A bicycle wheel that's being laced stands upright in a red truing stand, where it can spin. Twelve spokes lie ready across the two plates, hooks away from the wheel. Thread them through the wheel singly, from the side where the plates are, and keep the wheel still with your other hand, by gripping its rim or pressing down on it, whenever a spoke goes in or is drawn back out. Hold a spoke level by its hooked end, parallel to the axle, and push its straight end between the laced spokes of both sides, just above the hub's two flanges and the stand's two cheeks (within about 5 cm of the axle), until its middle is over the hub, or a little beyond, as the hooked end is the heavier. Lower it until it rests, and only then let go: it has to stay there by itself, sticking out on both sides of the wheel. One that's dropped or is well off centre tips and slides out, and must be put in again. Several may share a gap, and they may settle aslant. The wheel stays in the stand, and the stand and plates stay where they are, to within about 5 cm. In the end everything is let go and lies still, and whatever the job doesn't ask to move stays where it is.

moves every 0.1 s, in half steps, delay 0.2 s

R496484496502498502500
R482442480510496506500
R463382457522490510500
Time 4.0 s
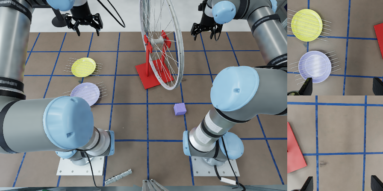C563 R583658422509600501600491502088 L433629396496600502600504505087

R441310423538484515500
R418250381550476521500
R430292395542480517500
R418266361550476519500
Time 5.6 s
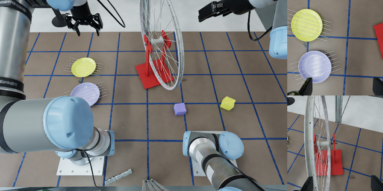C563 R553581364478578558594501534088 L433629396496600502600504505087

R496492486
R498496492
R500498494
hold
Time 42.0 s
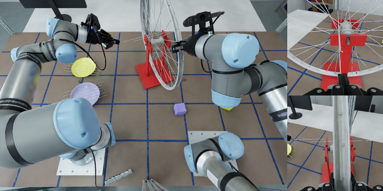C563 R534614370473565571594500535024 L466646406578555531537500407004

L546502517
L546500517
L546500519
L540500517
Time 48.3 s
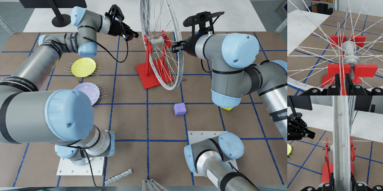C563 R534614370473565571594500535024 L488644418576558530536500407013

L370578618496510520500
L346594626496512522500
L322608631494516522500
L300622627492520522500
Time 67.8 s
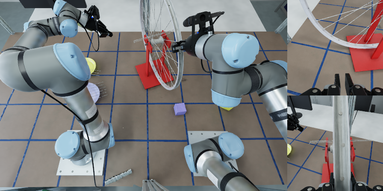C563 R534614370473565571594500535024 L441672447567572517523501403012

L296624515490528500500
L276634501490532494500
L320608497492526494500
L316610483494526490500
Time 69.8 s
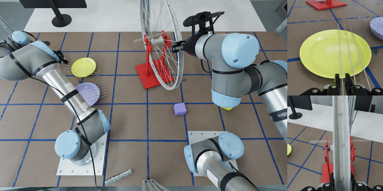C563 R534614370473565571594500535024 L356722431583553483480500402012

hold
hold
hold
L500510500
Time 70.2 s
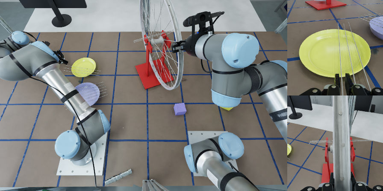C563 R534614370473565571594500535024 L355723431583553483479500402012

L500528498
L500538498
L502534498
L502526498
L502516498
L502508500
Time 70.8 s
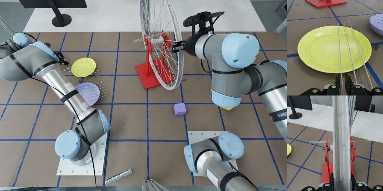C563 R534614370473565571594500535024 L355727431583553483479500402012

L502504500
hold
hold
hold
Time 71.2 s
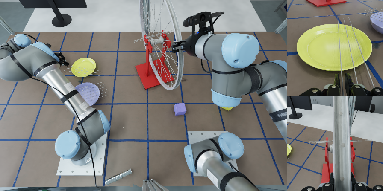C563 R534614370473565571594500535024 L355728431583553483479500402012

hold
L500500500498500500487
L500498500498500500487
L500498500500500500487
hold
L500500500500500500495
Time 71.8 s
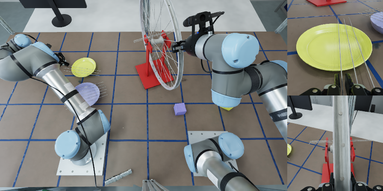C563 R534614370473565571594500535024 L355728430583553482480500402004

hold
hold
L500488500500500500513
L500476500500500500513
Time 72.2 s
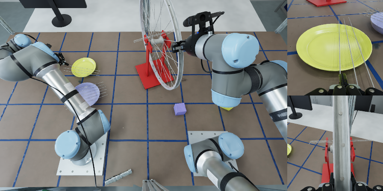C563 R534614370473565571594500535024 L355728430583553482480500402000

L500476500500500500513
L500478500500500502513
L498484500500500502505
L498490500
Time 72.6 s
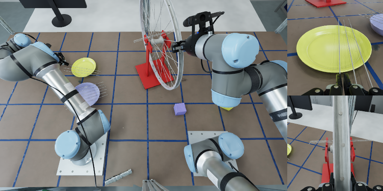C563 R534614370473565571594500535024 L355726430583552482480500402013

L500492500
L500494500
L500496500
hold
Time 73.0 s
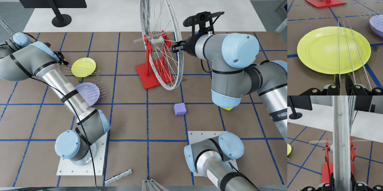C563 R534614370473565571594500535024 L355725430583553482480499402013

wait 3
L500510502
L498524506500504498500
L496530506
L496530506
L498522504
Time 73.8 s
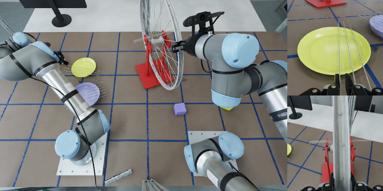C563 R534614370473565571594500535024 L355725431583553482479499402013

L498514502
L500510502
L500508500
L500506500
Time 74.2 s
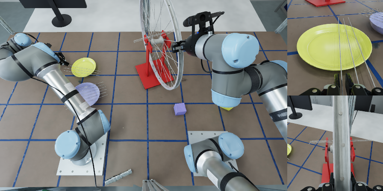C563 R534614370473565571594500535024 L355727431583553481478499402013

L500504500
hold
hold
hold
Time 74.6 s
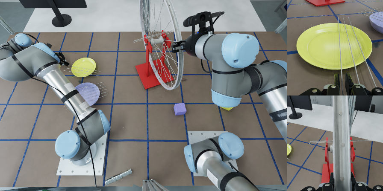C563 R534614370473565571594500535024 L355728431583552481478500402013

hold
L500500500500500498486
L500500500500500498486
L500500500500500500486
hold
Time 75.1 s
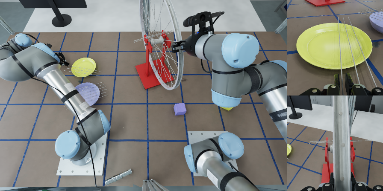C563 R534614370473565571594500535024 L355728431583552481478500403013

L500500500500500500495
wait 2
L502492500
L506470500500496502496
L516438498500492502496
L528398496500486504496
L542358489500482506496
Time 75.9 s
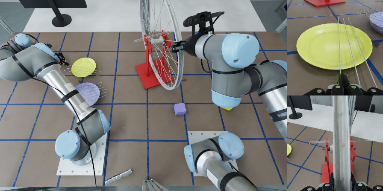C563 R534614370473565571594500535024 L356726431583552482479499402004

L558324481500476506496
L576296469500472508496
L593276455500468508496
L613266440500464508496
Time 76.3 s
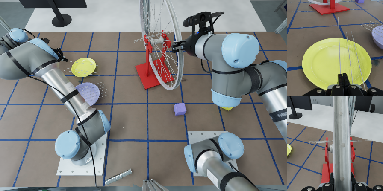C563 R534614370473565571594500535024 L361709430583554488486499401004

L593320449500472506496
L607322436500470504496
L621328424500468502496
L643322408500466502496
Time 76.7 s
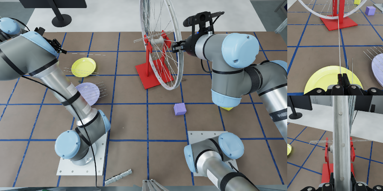C563 R534614370473565571594500535024 L373684424583556499500499400004

L660326394502462502496
L629370414502472500496
L633386408502472500496
L635404404502472498496
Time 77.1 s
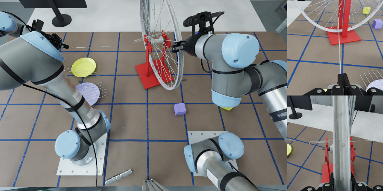C563 R534614370473565571594500535024 L390663413581557511514499401004

L642414398502470498496
L644426396502470498496
L637442402502472496496
L621458412502476496496
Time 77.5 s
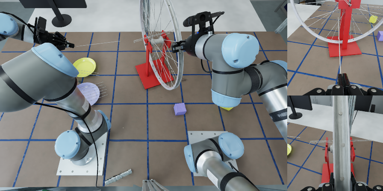C563 R534614370473565571594500535024 L406651402580556521525500403004

L597472429502482496496
L571484447502486498496
L545490465500492498496
L526496480
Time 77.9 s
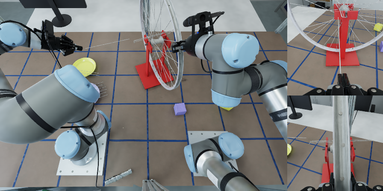C563 R534614370473565571594500535024 L420646392579555528534500406004

L512498490
L506498496
hold
hold
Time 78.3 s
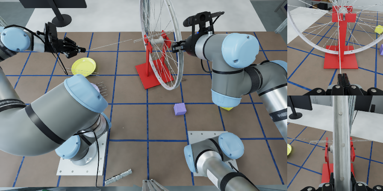C563 R534614370473565571594500535024 L423646390578555530536500407004

hold
L512500502
L522500508
L532500512
L540502515
L544502517
L546502517
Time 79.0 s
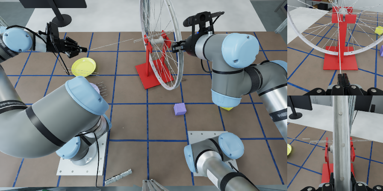C563 R534614370473565571594500535024 L427646391578555530536499407004

L546500517
L542500515
L542500515
L542500517
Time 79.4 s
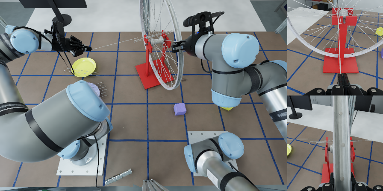C563 R534614370473565571594500535024 L431646392578555530536499407004

L542500517
L544500517
L546500517
L546500517
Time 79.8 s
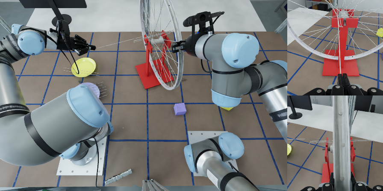C563 R534614370473565571594500535024 L437646395578555530536499407004

L546500519
L542500517
L542500517
L542502517
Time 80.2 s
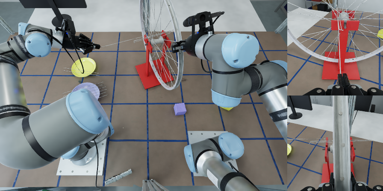C563 R534614370473565571594500535024 L442646396578555530536499407004

L544502517
L544502517
L546502517
L546502519
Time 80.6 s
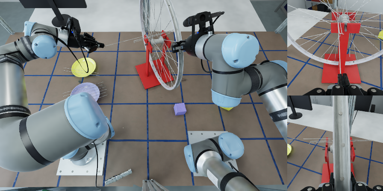C563 R534614370473565571594500535024 L447646398578555530536499407004

L546502519
L542502517
L542502517
L542502517
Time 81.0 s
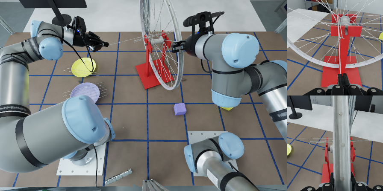C563 R534614370473565571594500535024 L453646401578555530536499407004

L544502517
L544502517
L546502517
L546502517
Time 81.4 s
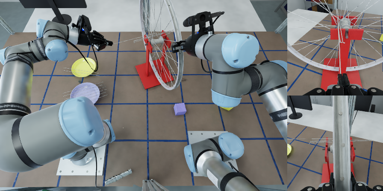C563 R534614370473565571594500535024 L458646402578555530536499407004

L546502519
L542502517
L542502517
L542502517
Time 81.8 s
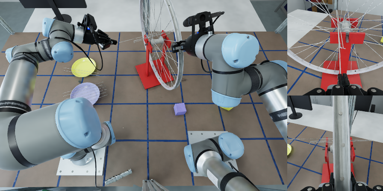C563 R534614370473565571594500535024 L463646405578555530536499407004

L544502517
L544502517
L546502519
L546502519
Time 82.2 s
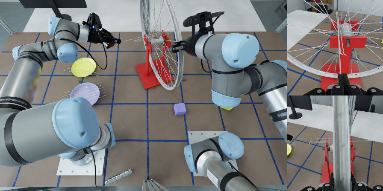C563 R534614370473565571594500535024 L469646407578555530536499407004

L546502519
L540500517
L540500517
L540500517
